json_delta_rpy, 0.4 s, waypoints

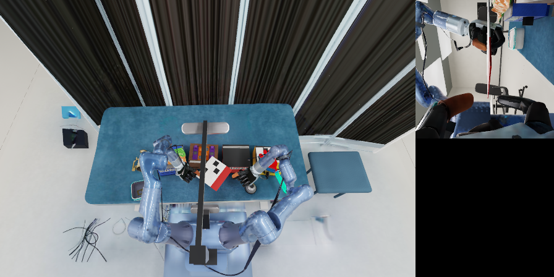R 293 -145 192, -11 99 1, 0 1 -100, 29, tips 3 101 111, -8 126 135, -13 79 74, -29 84 66, -47 88 59. L 309 31 186, -26 -97 1, -1 -1 -100, 0, tips -4 106 102, 14 113 129, 23 76 91, 36 81 75, 55 88 71. Camera -86 -26 1383, 46 1 -89, -1 -100 -2

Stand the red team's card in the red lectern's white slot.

{"right": {"position": {"x": 2.1, "y": 8.0, "z": -2.0}, "rotation": {"roll": -0.3, "pitch": 0.4, "yaw": -0.8}, "grip": 0.33, "thumb": {"thumb_x": 0.1, "thumb_y": 0.3, "thumb_z": -0.6}, "index": {"index_x": 0.0, "index_y": -0.6, "index_z": -0.2}}, "left": {"position": {"x": 0.0, "y": -2.0, "z": 2.0}, "rotation": {"roll": -0.1, "pitch": -0.1, "yaw": -0.5}, "thumb": {"thumb_x": 0.0, "thumb_y": 0.0, "thumb_z": 0.1}}}
